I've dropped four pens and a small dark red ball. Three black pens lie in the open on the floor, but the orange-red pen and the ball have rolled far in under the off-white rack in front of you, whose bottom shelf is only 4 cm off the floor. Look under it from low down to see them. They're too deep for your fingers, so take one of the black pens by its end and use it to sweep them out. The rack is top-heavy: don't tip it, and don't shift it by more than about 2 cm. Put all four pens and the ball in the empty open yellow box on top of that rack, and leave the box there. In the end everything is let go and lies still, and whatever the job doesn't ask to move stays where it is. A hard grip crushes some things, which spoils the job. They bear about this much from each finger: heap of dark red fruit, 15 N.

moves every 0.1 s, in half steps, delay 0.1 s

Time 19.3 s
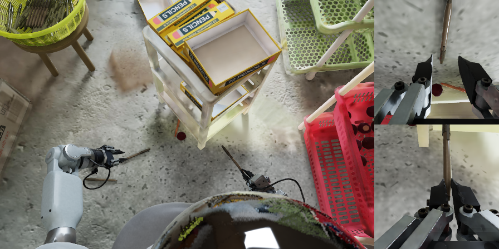C571 R550776302455557569581494558007e624666202 L435792318548584525456499590028e421694220

R476366471506508500493
R479364474504504501493
R482364480506502500493
R484364486508498500493
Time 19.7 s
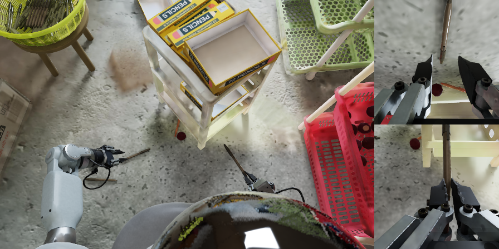C571 R547750296460555573584490554007e633649197 L435792318548584525456499590028e421694220

R484366486506496500493
R490364494508494500493
R489364497508490500493
R491366506510484499493
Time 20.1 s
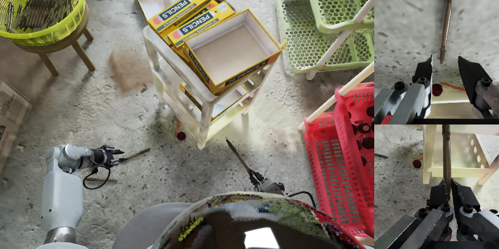C571 R546723293458552575582486555007e641628202 L435792318548584525456499590028e421694220

R493366512510480499493
R497368521512474499493
R496368526514470498493
R503376536514470498493e444312572
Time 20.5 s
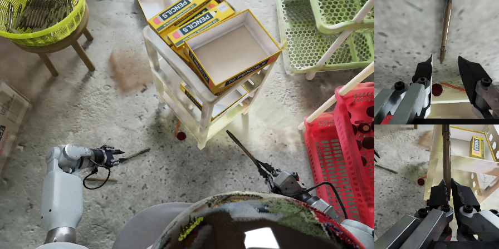C571 R546697296447547570573482566007e641596214 L435792318548584525456499590028e421694220

R505380542512468499493e430330551
R503398545509466496493
R508406554511470495493
R507414560509470496493e477464475
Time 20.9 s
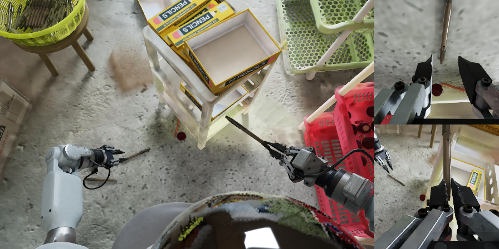C571 R545674303432543559556478580007e630566222 L435792318548584525456499590028e421694220

R506420563507472494493e497494472
R506424573507474494493
R502430574502476493493
R501442578499478490493
